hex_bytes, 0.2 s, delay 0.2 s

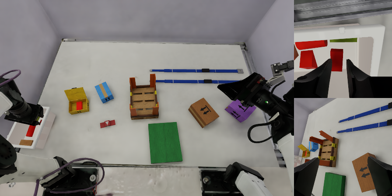R 295 490 286, -45 29 84, 74 65 17, 91. L -495 661 231, -38 92 6, 15 0 99, 25. Camera 706, -1 89 45, 100 1 0

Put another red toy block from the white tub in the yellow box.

8008008008008008000148077F87FE809813802946
